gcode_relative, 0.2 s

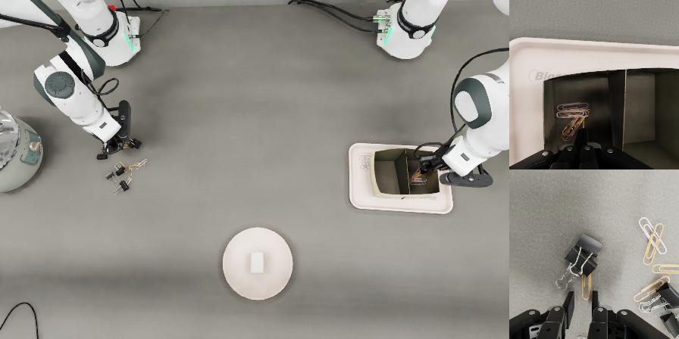R 375 -464 16, 0 -2 -100, 99 11 -1, 24. L 498 499 75, -1 -19 -98, -2 -98 19, 2. Camera 835 42 1035, -34 -4 -94, -1 100 -4

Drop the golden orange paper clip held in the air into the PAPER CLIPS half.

T1 G91 G1 X-0.2 Y-0.1 Z-0.7 A0.0 B0.0 C0.0 S22.8
T2 G91 G1 X-0.4 Y-0.6 Z-1.3 A0.0 B0.0 C0.0 S0.0
